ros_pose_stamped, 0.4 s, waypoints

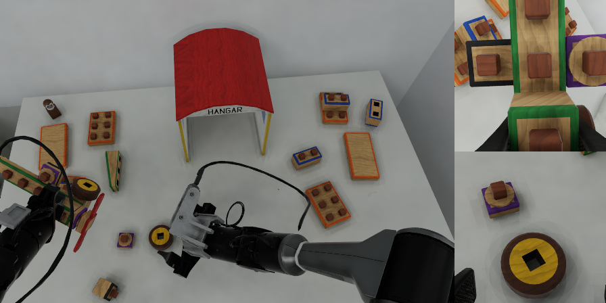R 263 119 56, 37 68 -64, 89 -46 2, 80. L 303 314 178, 75 -4 -66, 54 -54 65, 31. Camera 31 36 772, 50 -6 -86, -11 -99 0
right_pose: {position: {x: 0.2634, y: 0.1187, z: 0.0564}, orientation: {x: -0.772, y: -0.472, z: -0.369, w: 0.212}}
right_gripper: {position: 0.0798}
left_pose: {position: {x: 0.3025, y: 0.3140, z: 0.1781}, orientation: {x: 0.803, y: 0.430, z: 0.355, w: 0.212}}
left_gripper: {position: 0.0313}

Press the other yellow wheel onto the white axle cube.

right_pose: {position: {x: 0.2778, y: 0.1510, z: 0.0223}, orientation: {x: -0.774, y: -0.469, z: -0.364, w: 0.219}}
right_gripper: {position: 0.0816}
left_pose: {position: {x: 0.3025, y: 0.3140, z: 0.1780}, orientation: {x: 0.803, y: 0.430, z: 0.355, w: 0.212}}
left_gripper: {position: 0.0000}
